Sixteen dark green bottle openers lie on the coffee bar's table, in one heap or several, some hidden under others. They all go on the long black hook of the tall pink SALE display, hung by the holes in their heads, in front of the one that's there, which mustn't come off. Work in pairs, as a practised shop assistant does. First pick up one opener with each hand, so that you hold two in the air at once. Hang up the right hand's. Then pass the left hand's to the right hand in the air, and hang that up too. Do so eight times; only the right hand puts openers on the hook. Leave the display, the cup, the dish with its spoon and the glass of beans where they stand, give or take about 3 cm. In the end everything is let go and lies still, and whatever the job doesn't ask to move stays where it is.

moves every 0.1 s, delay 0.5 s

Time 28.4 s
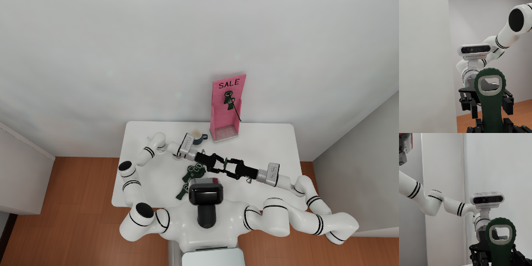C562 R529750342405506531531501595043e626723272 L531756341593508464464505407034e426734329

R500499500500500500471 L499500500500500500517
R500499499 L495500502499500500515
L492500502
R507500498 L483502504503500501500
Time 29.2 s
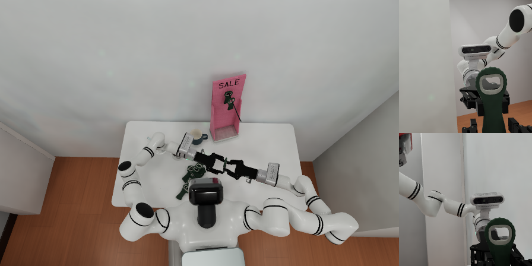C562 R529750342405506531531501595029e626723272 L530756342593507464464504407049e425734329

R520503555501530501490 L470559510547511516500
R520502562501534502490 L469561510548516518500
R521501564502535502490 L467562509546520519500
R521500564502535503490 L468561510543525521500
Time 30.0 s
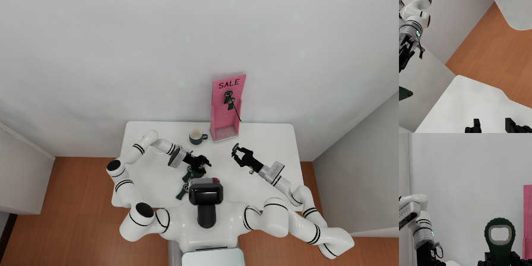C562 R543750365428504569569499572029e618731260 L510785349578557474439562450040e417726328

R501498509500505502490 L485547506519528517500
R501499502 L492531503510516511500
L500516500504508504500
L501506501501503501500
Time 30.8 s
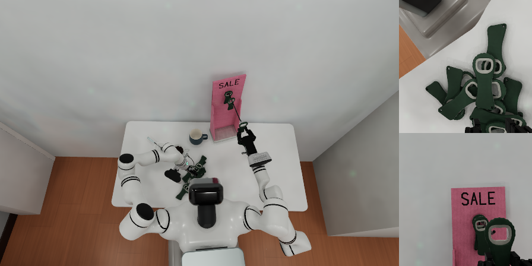C562 R553750391472499596596501528029e594756261 L490827357527596498419524553040e426725334

hold
hold
hold
hold
hold
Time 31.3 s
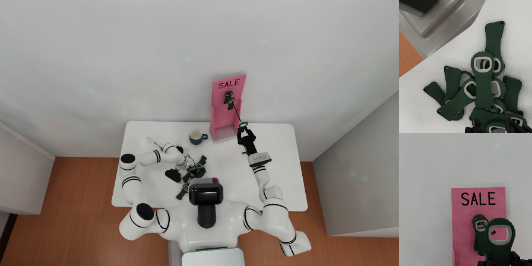C562 R553750391472499596596500528029e594756261 L491828357527596498419523554040e427725334

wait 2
R498501504 L499502498
R497501508 L498504495
R495504515 L495512483
R494505520499500500490 L491520472500500499500
R491507529 L493524472
R489506535 L497523481
R484504545 L505519490
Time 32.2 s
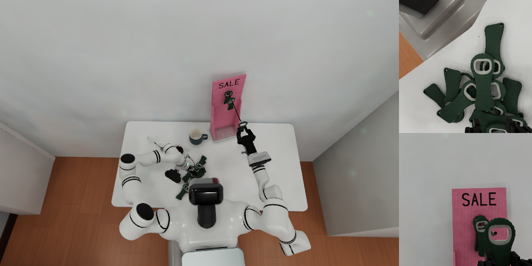C562 R552750392472499596596500528029e594757263 L490829356526597498419523555040e426726334

R481501552 L506516496
R480499553 L506510500
R481499550 L505507499
R486498534 L504503499
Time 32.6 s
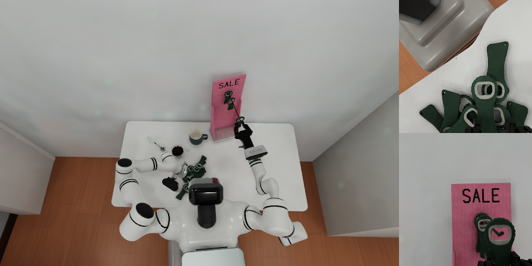C562 R549753401472500596596500528029e593760273 L486836347526597498419523555040e423730330

R490498518 L502501499
R497499507500499500516 L502501500500500499460
R501501502500500500516 L502501500500500499460
R504501495500500500514 L501500500500500499472
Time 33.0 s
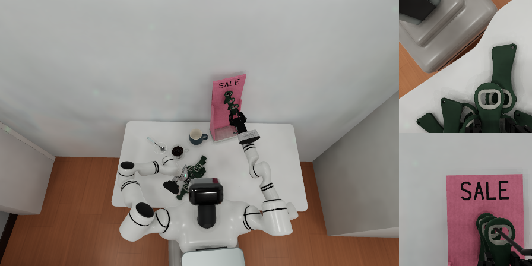C562 R544754422473500596596500527029e589763292 L487842345526596498419523555040e424734329

R506502490 L501500500500500499472
R513503471 L501496500500500499472
R520504454 L500492500
R525508443 L499476501
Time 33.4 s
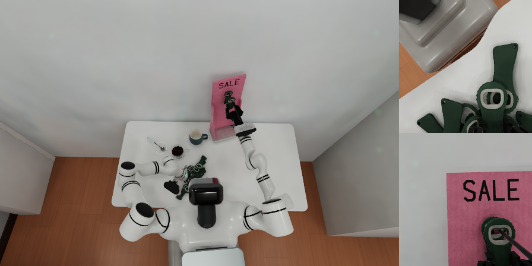C562 R540753429472500596596500528035e586762300 L488842345527596498420523555029e424734328

R526511439497501499500 L497463501
R512527451490499491495 L495459504499495499490
R500541464485496482495 L491463503497490498490
R487555474481491469500 L487470503491478494490
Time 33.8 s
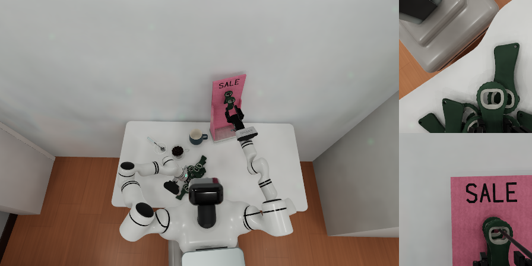C562 R542753420470499596596500530043e589762292 L488842345528596498420524555029e423733328

R480561480480487461500 L484475502485467491490
R477559479481483458500e520467588 L479479500480460491490
R478557476481480459500e494470592 L478478500478459490490
R476553471480477463500 L477477500476460491490
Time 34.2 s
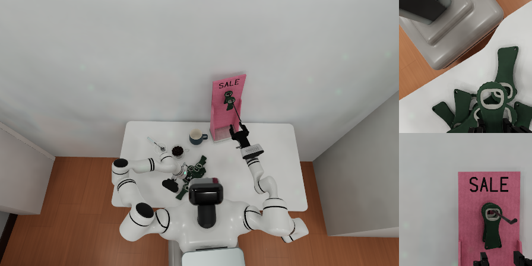C562 R545760399469510595595496532041e597758276 L488828345530595497417527550029e418727329

R478551468479476464500 L476476500474460491490
R479547464478475467500 L477473501472462491490
R477543459477474470500 L475472500470463492490
R475540454475473474500 L476470501469465492490
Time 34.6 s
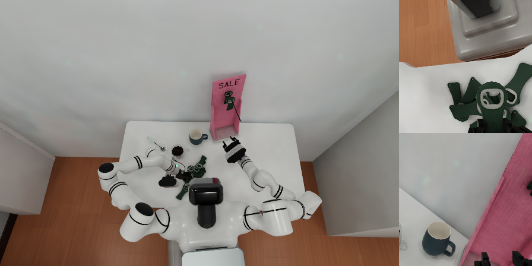C562 R536786388468555578574463556039e609746300 L483817345544590493410544499029e408723322

R474538450472473476500 L475469501468467492490
R476533455475478481500 L478472502472474494490
R478530459478482486500 L482477502478480495490
R487521473486490493500 L491486502488489497490
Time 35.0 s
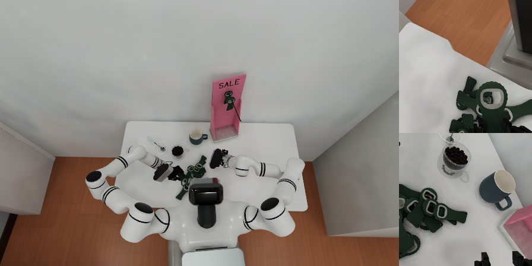C562 R528808374482588544528462588039e595734330 L475806346559580488434539436029e400721314

R493512486494497497500 L496494502496496499490
R498505496 L499497501
R499502499 L500498501
hold
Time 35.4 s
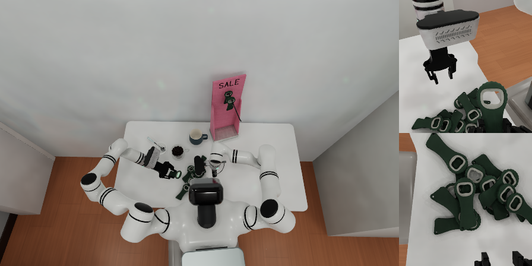C562 R519823357503600505485495599039e569730341 L466795346571568484472507404029e397718312

hold
hold
hold
R491505497499501501500
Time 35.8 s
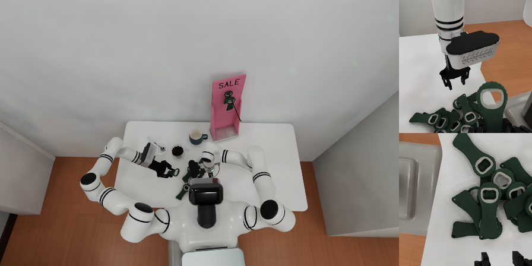C562 R516827351507600497479505598039e559732341 L465793346573566483478499402029e397718312

R483510494498501502500
R471518489497500503500
R465524486497501503500
R475524487
R488522491
R498516498e492501496
R500511498e495498499
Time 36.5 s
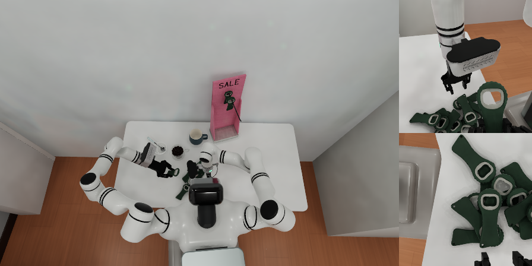C562 R512830351506600495480506598039e556733339 L465793346573566483478500402029e397718312

R498504500
R500502501
R500501500500500500460
R500501499500500500460
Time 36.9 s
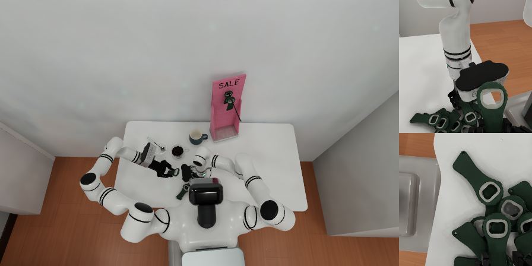C562 R504840347504600493480508598039e547737335 L465793346573566484478500402029e397717312

R500500499500500500471
R500500500500500500471
R500500500500500500471
hold
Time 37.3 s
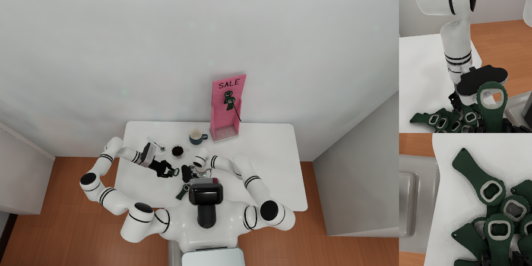C562 R504841347504600493480507598034e546737335 L465793346573566484478500402029e397717312

R500494500
R500488500
R500473502
R499462503
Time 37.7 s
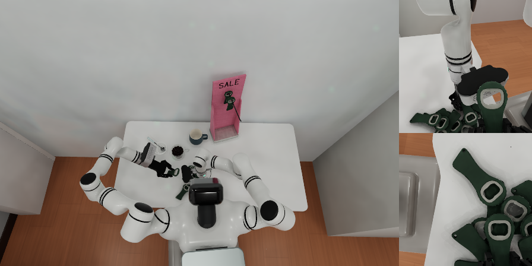C562 R504841347504600493480507598029e546736335 L465793346573566484478500402029e397717312

R499460505503500507490
R499464507506500513490
R503468513511503521490e573487514
R504469518515506528490e588494501
R511465521515512530490
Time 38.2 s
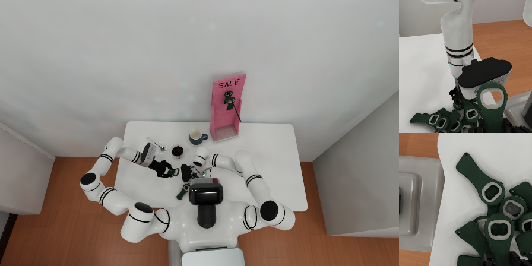C562 R504834346504600493480508598029e550734337 L465793346573566484478500402029e397717312

R515462524513520530490
R520460525510524529490
R524460525508526528490
R530460527507527526490
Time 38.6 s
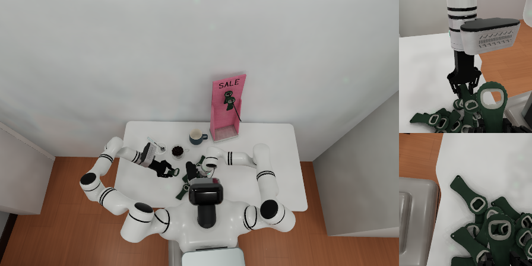C562 R501820348480598505483492598029e570729341 L465793346573566484478500402029e397717312

R533460527506526525490
R536460528506525524490
R538460528507524523490
R540459529508523523490
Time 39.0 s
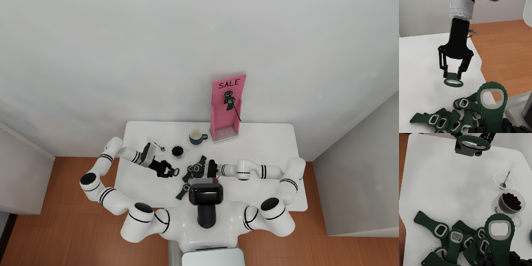C562 R506804357448579533518473594029e602734324 L465793346573566484478500402029e397717312

R541458530509523522490
R544459531511523521490
R545458531512522521490
R545458529514520519490
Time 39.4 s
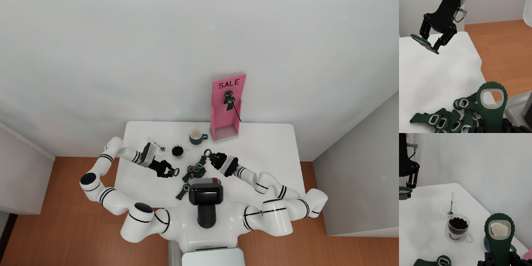C562 R519786369441553561559477577029e615742293 L465793346573566484478500402029e397717312

R543458527516519518490
R531469518513514513490
R520479511509509508490
R510489505504504504490
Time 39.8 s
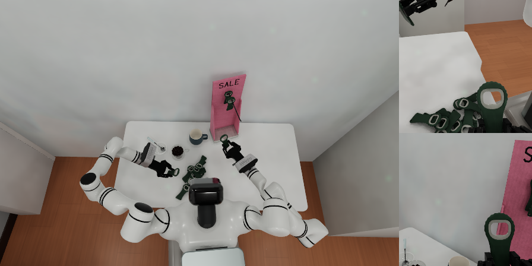C562 R536768381452524584585488551029e608749268 L465793346573566484478500402029e397717312

R504497502
R502500501
R502500501
hold
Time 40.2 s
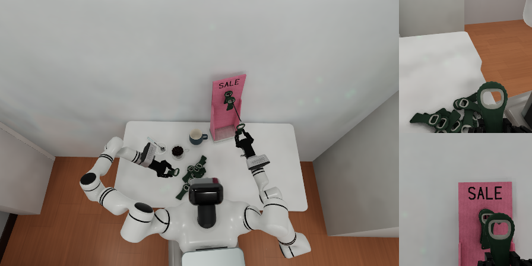C562 R551754390470498595595499530029e593756259 L465793346573566484478500402029e397717312

hold
hold
hold
hold
hold
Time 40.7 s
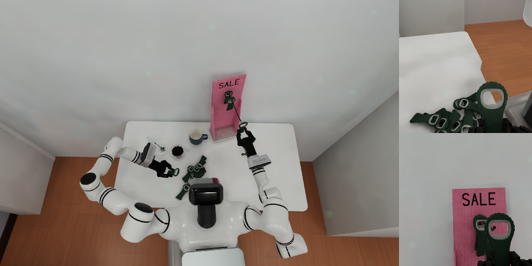C562 R552752390472495596596501528029e590757259 L465793346573566484478500402029e397718312

R498500503 L507495500499501498490
R496500507500500499490 L515490500499501495490
R493503514500501498490 L535479499497501490490
R491505520 L549471496495502486490
R489507528 L560464496495504482490
R487506533 L561464495495504482490
R482504542 L562463496495504482490
R479500550 L562463496495503482490
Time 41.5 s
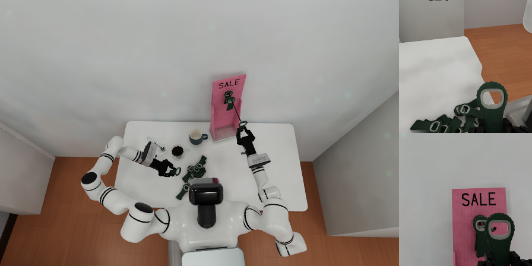C562 R552752393473495596596500528029e590759262 L469789347576562483478500402029e398719313

R478498550 L562462496494503481490
R478498547 L562462495494504481490
R484498530 L560464496494503482490
R488498515 L558465496495503483490
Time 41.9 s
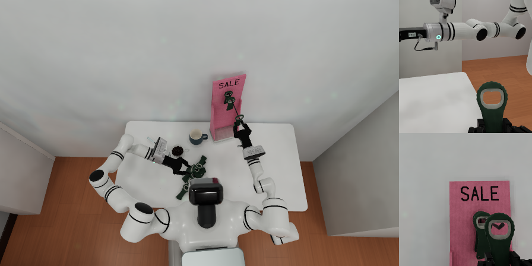C562 R549756405474496596596499526029e586763273 L491775345587542475474498403029e404724317

R495499505500500500515 L543474496496502488490
R498500501499500500515 L530482496497502492490
R501500495500500500514 L514493498498501496490
R503500489 L505498499
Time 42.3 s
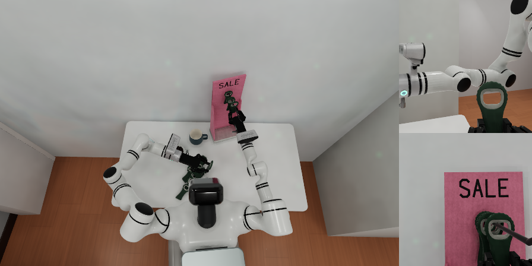C562 R543756425473496596596499527029e580765292 L518758343594514469469497405029e416733323

R510502470
R516502453
R523506442499499499507
R524507436499498499507
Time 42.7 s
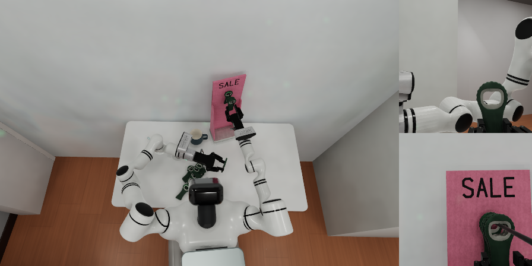C562 R542755426473496596596500527043e580765292 L531751341594501467467497406029e424738326

R515506433499489499505
R505506432498481499500
R498506430498473496500
R492505429499468496500
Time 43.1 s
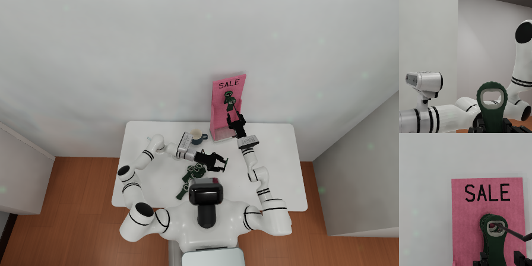C562 R544755412472495596596500528045e584764282 L531751342594500467467497406029e425738326

R491506429499466496500
R489505430500465496500e532453523
R488502432500467496500e519467524
R488504434500468497500
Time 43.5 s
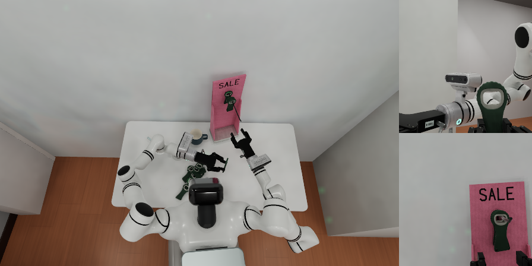C562 R546756385453495588588501547050e604750265 L531751341594500467467497406029e425738326

R492502452500477498500
R496502470500485498500
R498501485500493499500
R499502495
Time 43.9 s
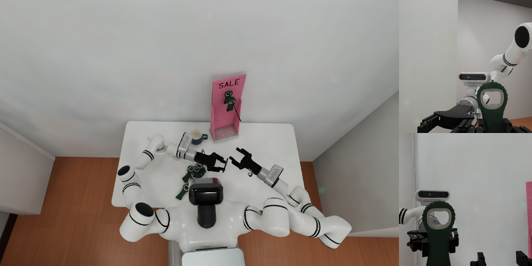C562 R540757357418498557557501582050e623728270 L531751341594500467467497406029e425738326

R499502498
R500502499
hold
hold
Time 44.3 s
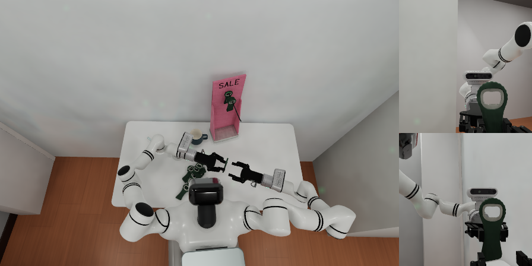C562 R536757340405499532532500595050e627722277 L531751341594500467467497406029e425738326

hold
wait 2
R495500501500500501500
R490500502500501502500
R482499504500502503500
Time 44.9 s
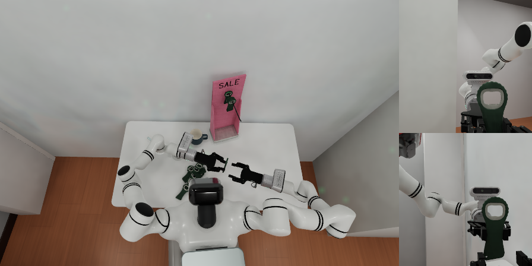C562 R536758340405500531531500595050e627722277 L531751341594500467467497406029e425738326

R477499505501502505500
R483499504501501504500
R491499502
R497499501
R498499500
R499499500500500500460
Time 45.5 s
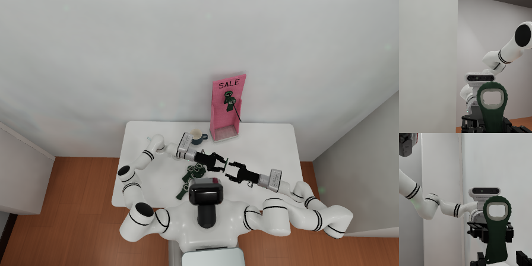C562 R532758341406497533533500595050e626725278 L531751341594500467467497406029e425738326

R499499500500500500460
R499499500500500500461
R500499499500500500465
R500499499500500501465 L500500500500500500522
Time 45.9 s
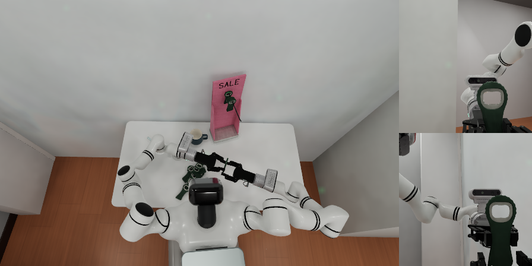C562 R528758342406495533533500594050e624729278 L531751341594500467467497406029e425738326

R500499500500500501465 L500500500500500500522
R502500499 L493500503500500500519
R504501500 L486500505
R511501499 L480508510507499503500
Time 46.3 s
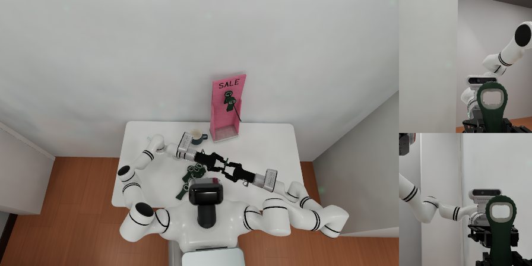C562 R528758342406495533533500594035e624729278 L531751341594500467467497406029e425738326

R519502499500502499490 L478516514513499505500
R522502518499512499490 L485536521529500513506
R521502536499520499490 L493552526542501519506
R521501554498529499490 L493559530549506522500
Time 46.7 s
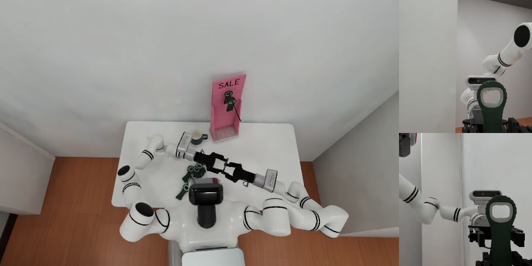C562 R528757342406494533533501594035e624729278 L529751342594500466466496406049e425738326

R522501565498535500490 L489562532550510524500
R523501569498537500490 L485559534549516527500
R523501569498537500490 L482556535546521528500
R520500563498534501490 L480550537542526530500
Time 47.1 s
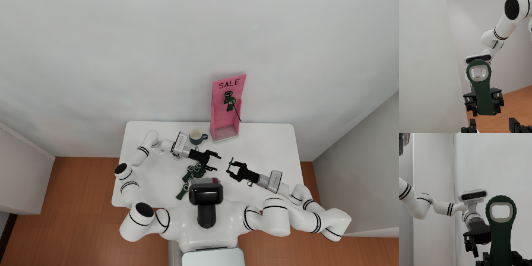C562 R535758346409495542542500591035e624728273 L523761348593520470466522409053e423734328

R518500556497531502490 L478548535539529532500
R511499536498520502490 L478543535534534533500
R505497518500510503490 L477541534529536535500
R503499507500504501490 L480537530521532532500
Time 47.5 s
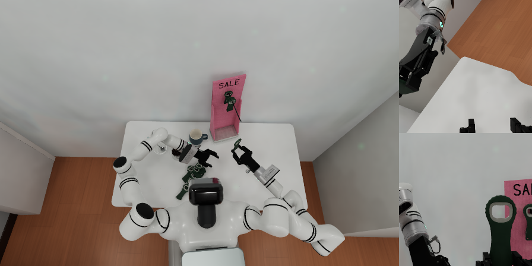C562 R545759372439498579579498561035e614738262 L519787361575565485438560450055e425725333

R502500503 L485534523515528529500
L492523512508516518500
L500513503503508507500
L499506501501503502500
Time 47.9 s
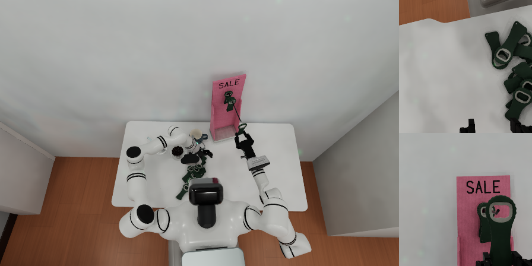C562 R551759390470500595595500530035e593756259 L509807376535593504407534515055e438718340

L499502501
hold
hold
R499500502 L497508495
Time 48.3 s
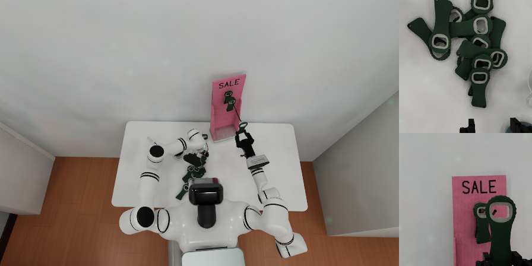C562 R552759391472500596596500528035e590758259 L503819384507598517413498549055e457718341

R498500504499500500490 L496517490499499501500
R495503510497500500490 L493533479498500502500
R492503515496500501490 L492544471
R489504523497500501490 L494543473499500501500
R488507529 L496535483
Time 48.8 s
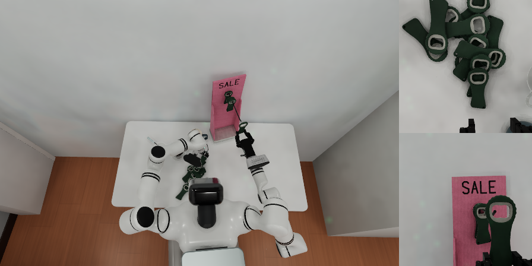C562 R552759391472500596596500528035e590758260 L503820384507598517413498549055e457719340

R484507540 L498525492
R481503548 L498519496
R478500550 L499511499
R479500548 L499507498
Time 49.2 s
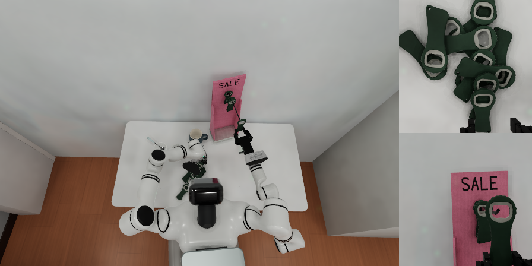C562 R550760396473504596596502527035e589760265 L500833377505598517413496549055e456725339

R484499531 L499503499
R489498516 L499502500
R496500506500499500514 L499501500500500501460
R500501502500500500514 L499501500499500501460
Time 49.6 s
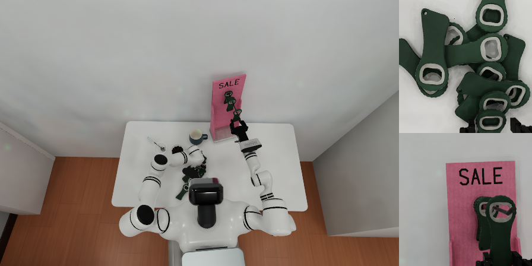C562 R546762413473505596596502527035e585764281 L499842374505599517413496549055e457732336

R502501494500500500512 L500500500500500500460
R503502489 L500500500500499500460
R511504470 L498494501500500500460
R518505453 L498489501
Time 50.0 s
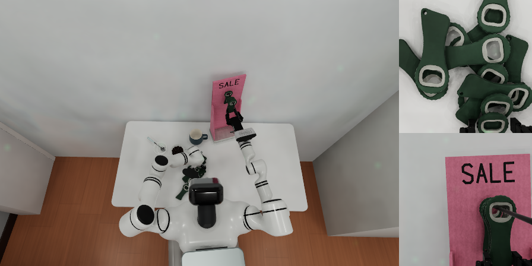C562 R542762424472504596596502528035e581765293 L499843373505599516413496549050e458733335

R518511447497501501500 L500468501
R513516447494500502500 L499450502e484462516
R489530464485500508500 L494442503500496498490e473457515
R468542481477500513500 L490442501499491495490
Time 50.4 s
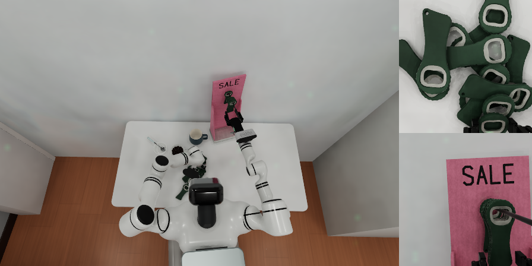C562 R542761421472504596596503528047e582765290 L499843373504599516413496549045e458732336

R448549488471501517500 L481453493495478488490
R444549490469503518500 L473464487491467482490
R444547485468506518500e481507535 L464475483486461480490
R451546480469508514500 L464478482484459479490
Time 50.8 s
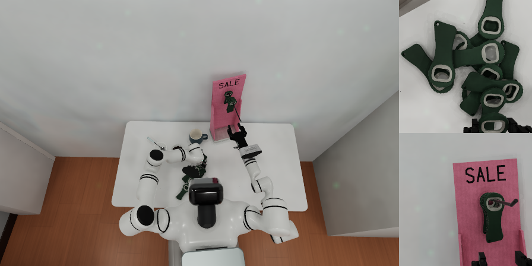C562 R544765401471508595596508528047e585764273 L500830371505599515412498547045e452723339

R461543474470511509500 L464481480480459480490
R463542468470513509500e493495555 L464481479477460481490
R468535463474510503500 L465481478473461482490
R475533459475507497500 L465482477470462483490
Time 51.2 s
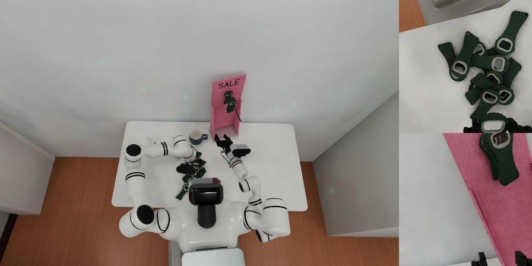C562 R525785396468538587589543514047e572767276 L494812367521597508403520514045e432714338

R477529451477504494500e480483550 L467481477467464484490
R479525446479500491500 L468481477465466485490
R488521442479500488500 L473483482470473488490
R490517437479501489500e471472539 L479486485475479491490
